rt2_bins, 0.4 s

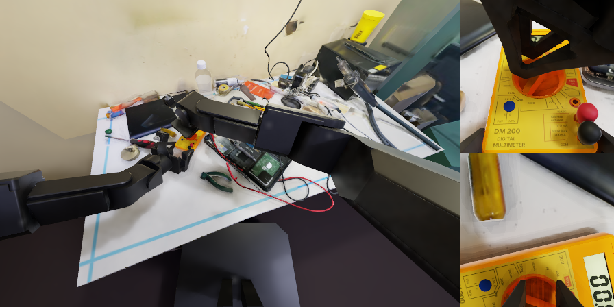R 565 184 40, 25 31 -92, 79 -61 1, 20. L 502 202 23, 82 -37 -43, -41 -91 0, 73. Base. Camera 220 26 470, 50 1 -86, 0 -100 -1

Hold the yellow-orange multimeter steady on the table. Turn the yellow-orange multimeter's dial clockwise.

0 128 128 136 124 129 114 204 128 128 128 128 128 128 94 128 128 128
